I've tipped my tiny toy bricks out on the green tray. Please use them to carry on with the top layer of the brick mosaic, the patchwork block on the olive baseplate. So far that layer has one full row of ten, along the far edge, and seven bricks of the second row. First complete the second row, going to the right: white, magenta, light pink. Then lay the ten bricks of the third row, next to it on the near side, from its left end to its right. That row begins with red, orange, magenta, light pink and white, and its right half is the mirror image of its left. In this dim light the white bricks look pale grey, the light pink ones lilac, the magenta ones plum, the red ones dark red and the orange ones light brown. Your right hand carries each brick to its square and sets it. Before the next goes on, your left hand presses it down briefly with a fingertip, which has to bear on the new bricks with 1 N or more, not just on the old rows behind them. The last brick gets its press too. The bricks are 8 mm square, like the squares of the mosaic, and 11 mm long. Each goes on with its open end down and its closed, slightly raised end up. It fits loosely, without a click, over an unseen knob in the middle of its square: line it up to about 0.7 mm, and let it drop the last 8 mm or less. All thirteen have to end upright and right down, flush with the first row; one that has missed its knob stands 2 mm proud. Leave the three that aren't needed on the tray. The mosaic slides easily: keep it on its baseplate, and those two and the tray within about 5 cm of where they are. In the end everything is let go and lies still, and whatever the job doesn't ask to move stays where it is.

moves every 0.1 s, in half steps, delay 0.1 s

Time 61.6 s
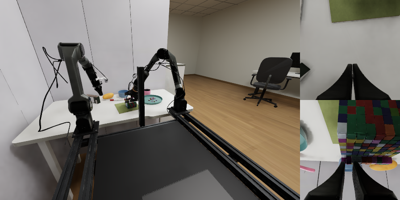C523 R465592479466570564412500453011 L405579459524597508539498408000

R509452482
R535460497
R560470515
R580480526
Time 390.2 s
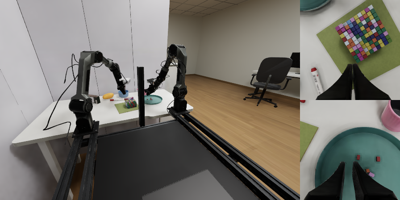C523 R497593497452576543567501574011 L448583477526597503495505400000

R508534507503510503500 L537518503498506499500
R510538508504510501500 L540518501497508501500
R509534505504510501500 L538518501497506501500
R507528505504506501500 L532516501498506499500
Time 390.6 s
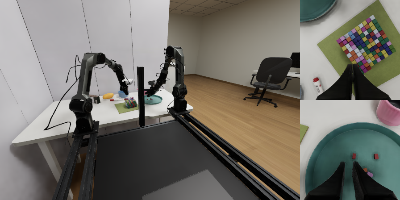C523 R499598500453575547573503569011 L455585478526597502490505401000

R506522502504506501500 L526514499
R504520501504504501500 L522514499
R504518499504504501500 L523512500498504499500
R504518499 L523512500
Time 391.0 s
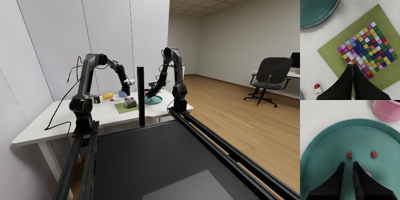C523 R500602501454574550575501566011 L458586479525597501487504401000

R505518498502504501500 L523512500497504501500
R503512497 L518510498
R502508494 L512510496
R500504494 L508508494
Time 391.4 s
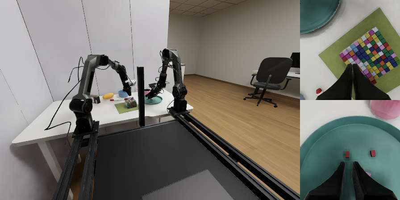C523 R501604502455573552577501564011 L460587479526597500486504401000

R499504491 L506508496
R499504491 L506508496
R499504491 L506508496
R500502494 L506506496
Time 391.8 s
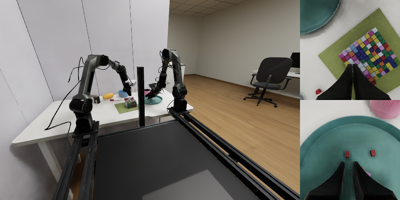C523 R501604502455573552577501564011 L461588479525597500486504401000

R501502496 L503504497
hold
hold
hold
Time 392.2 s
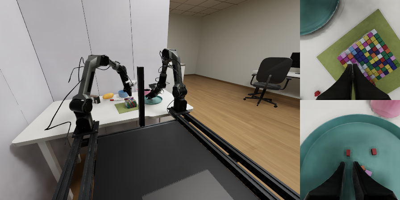C523 R501605501455573552577501564011 L461588479525597499486503401000

R490502509500502500506 L513504500
R483506517500504500506 L522508499
R477506524 L528510499
R479502524 L523508500
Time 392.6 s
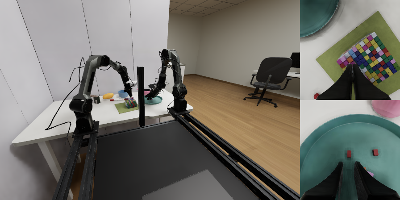C523 R500605502456573552577501564017 L462589478525597499485503401000

R486506516 L516504503
R493510508 L508504507
R497512503 L504502508
R496508505 L502502507
